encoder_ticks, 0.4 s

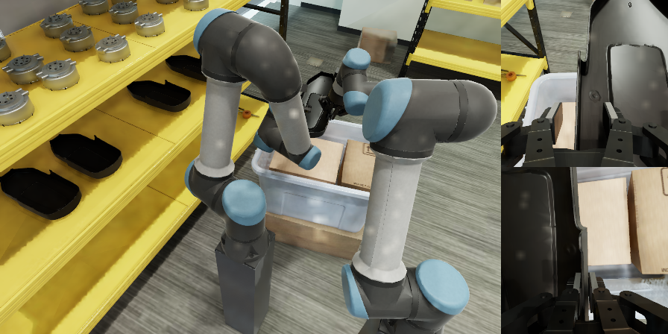R joints -154 -65 96 -137 -85 20, 544 186 143, 22 20 -96, 14 -98 -17, 6. L joints -196 -77 145 -209 -71 -16, 530 318 145, 79 10 -60, 14 -99 1, 38. Camera -500 -37 952, 60 32 -73, 47 -88 0
296,1305,3140,489,1081,2274,6,-182,1177,3693,-326,1238,1869,38

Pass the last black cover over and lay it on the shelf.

296,1305,3140,489,1081,2274,0,-180,1178,3690,-327,1237,1871,34
